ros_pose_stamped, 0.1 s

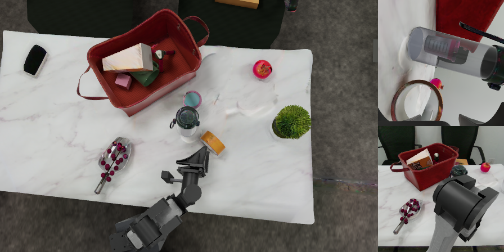R 238 -329 94, 91 -38 -18, 24 12 96, 60. Camera 109 -229 1534, 16 -4 -99, -25 -97 0
pose: {position: {x: 0.2375, y: -0.3289, z: 0.0944}, orientation: {x: 0.592, y: 0.490, z: 0.296, w: 0.568}}
gripper: {position: 0.0601}

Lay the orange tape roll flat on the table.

pose: {position: {x: 0.2542, y: -0.3364, z: 0.0908}, orientation: {x: 0.590, y: 0.493, z: 0.309, w: 0.559}}
gripper: {position: 0.0596}
